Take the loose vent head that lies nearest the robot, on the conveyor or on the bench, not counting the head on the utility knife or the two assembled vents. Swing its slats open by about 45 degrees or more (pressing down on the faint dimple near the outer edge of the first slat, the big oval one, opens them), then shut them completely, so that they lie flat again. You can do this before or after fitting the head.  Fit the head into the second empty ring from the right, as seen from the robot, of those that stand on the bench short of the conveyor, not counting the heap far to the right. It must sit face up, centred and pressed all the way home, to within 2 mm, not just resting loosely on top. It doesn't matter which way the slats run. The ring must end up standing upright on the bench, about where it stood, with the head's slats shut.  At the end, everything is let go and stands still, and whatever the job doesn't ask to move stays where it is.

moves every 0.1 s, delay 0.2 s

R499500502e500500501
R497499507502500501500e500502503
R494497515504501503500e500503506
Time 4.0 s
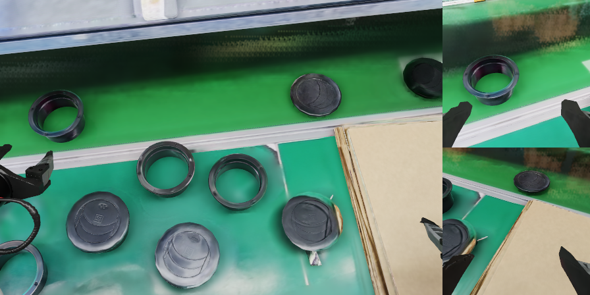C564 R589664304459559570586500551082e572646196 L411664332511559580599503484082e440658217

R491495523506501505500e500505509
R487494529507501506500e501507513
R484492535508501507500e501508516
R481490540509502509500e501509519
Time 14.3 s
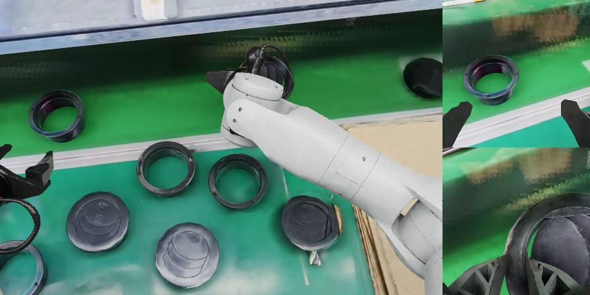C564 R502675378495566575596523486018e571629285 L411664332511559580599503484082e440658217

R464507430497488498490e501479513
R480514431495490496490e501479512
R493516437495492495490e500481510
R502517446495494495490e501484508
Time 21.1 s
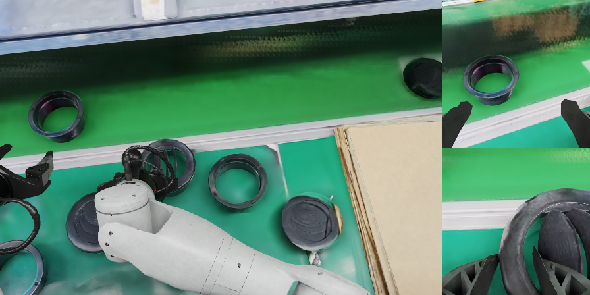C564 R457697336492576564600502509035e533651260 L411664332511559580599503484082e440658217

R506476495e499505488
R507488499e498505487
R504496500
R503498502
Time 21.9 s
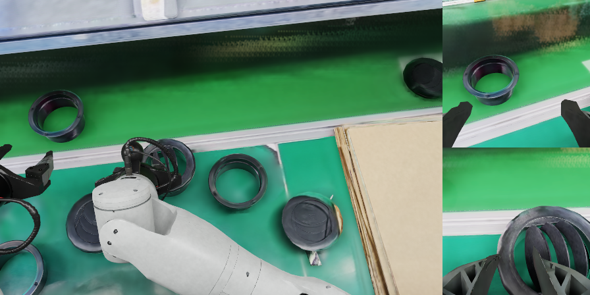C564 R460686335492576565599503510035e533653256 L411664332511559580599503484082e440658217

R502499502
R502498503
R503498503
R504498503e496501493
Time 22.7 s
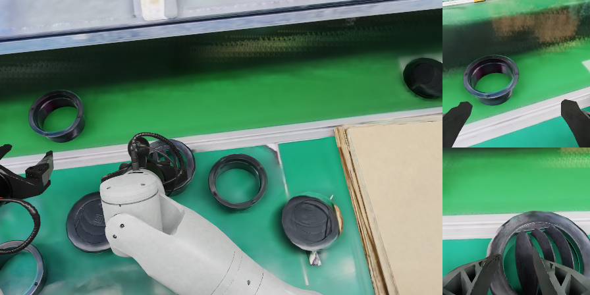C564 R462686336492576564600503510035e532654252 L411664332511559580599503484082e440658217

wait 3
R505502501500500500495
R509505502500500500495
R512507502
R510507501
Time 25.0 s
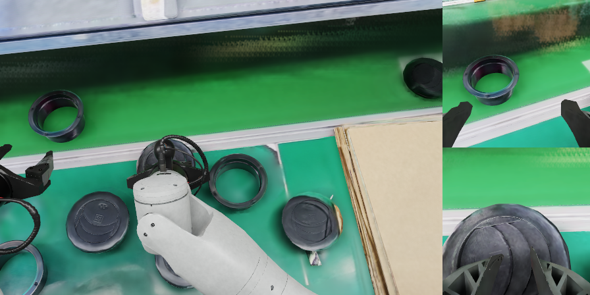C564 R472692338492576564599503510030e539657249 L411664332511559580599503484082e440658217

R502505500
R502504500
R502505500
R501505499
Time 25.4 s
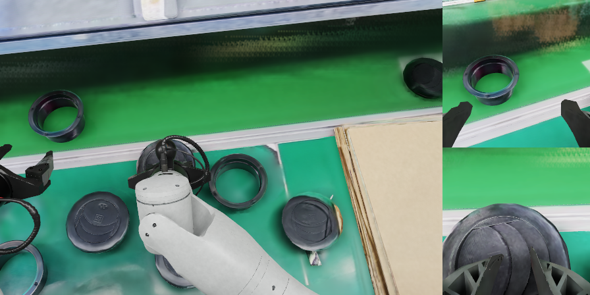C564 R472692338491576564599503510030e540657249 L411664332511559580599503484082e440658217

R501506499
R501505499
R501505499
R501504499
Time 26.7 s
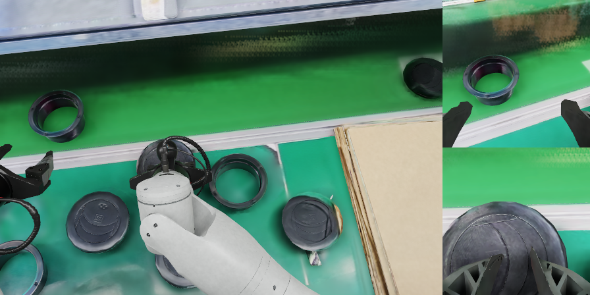C564 R473690338492576564600502510030e539657248 L411664332511559580599503484082e440658217

R502465476
R501480486e496501491 Le500500500
R501481485
R502487489
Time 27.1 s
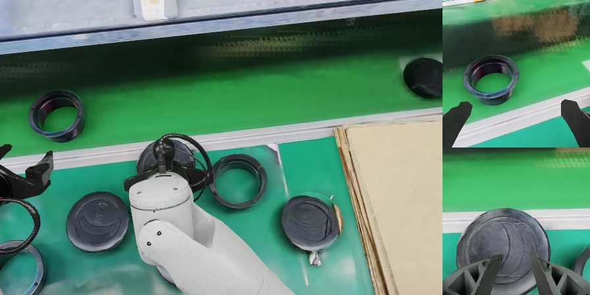C564 R473679331492576564600503510030e537657244 L411664332511559580599503484082e440658217

R497494494
hold
hold
hold
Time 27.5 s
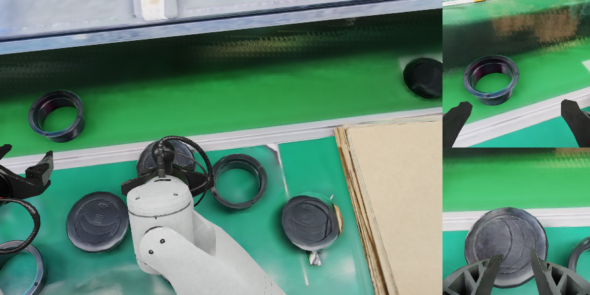C564 R474675328492576564600503509030e536657242 L411664332511559580599503484082e440658217

hold
hold
hold
hold
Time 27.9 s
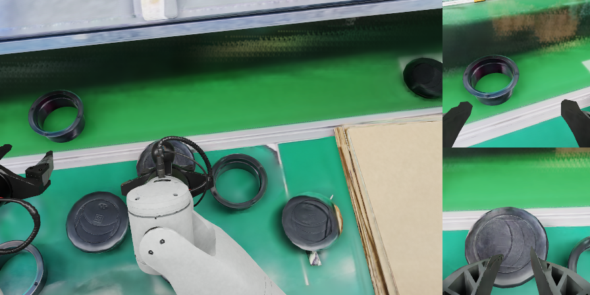C564 R474675328491576564599503510030e536657242 L411664332511559580599503484082e440658217

hold
hold
hold
hold
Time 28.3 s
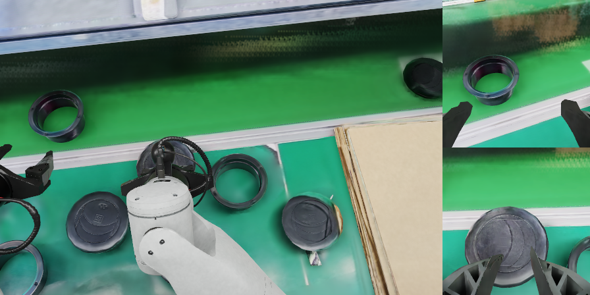C564 R474675328492576564599503510030e536657242 L411664332511559580599503484082e440658217

hold
hold
hold
hold
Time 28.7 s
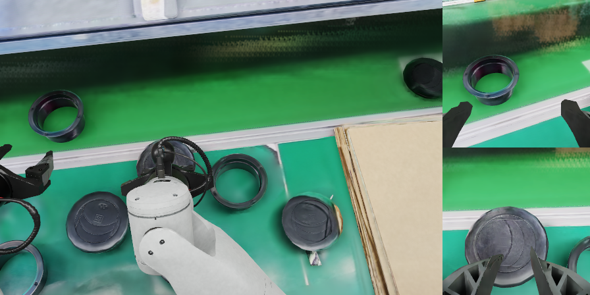C564 R474675328492576564599503510030e536657242 L411664332511559580599503484082e440658217

done
